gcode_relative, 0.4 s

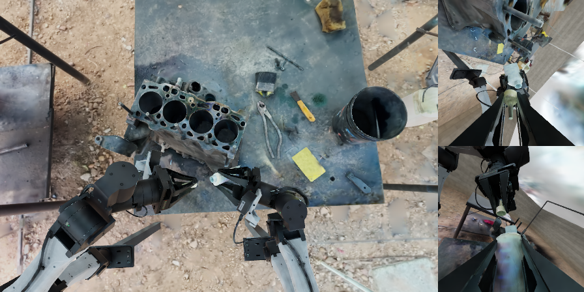R 252 -130 346, 37 92 12, 74 -37 56, 35. L 242 -56 375, 14 -84 -52, 57 -36 73, 20. Camera 226 -127 981, 17 -1 -99, -5 -100 0

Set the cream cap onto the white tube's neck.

T1 G91 G1 X0.0 Y0.0 Z0.0 A0.0 B0.0 C0.0 S24.7
T2 G91 G1 X3.4 Y-4.0 Z-1.9 A-0.5 B0.0 C0.5 S10.3
